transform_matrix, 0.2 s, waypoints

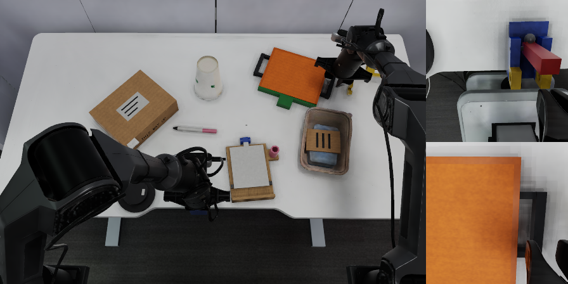R 537 -331 57, 16 -4 -99, -35 -94 -2, 22. L 183 41 69, 1 -3 -100, 0 -100 3, 0. Camera 10 -2 857, 39 2 -92, 1 -100 -1
right matrix: 0.923 -0.352 0.157 0.537 -0.350 -0.936 -0.043 -0.331 0.162 -0.016 -0.987 0.057; gripper: 0.022
left matrix: 1.000 0.000 0.011 0.183 0.001 -0.999 -0.032 0.041 0.011 0.032 -0.999 0.069; gripper: 0.000

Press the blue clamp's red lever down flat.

left matrix: 1.000 0.002 -0.003 0.182 0.002 -1.000 -0.008 0.048 -0.003 0.008 -1.000 0.064
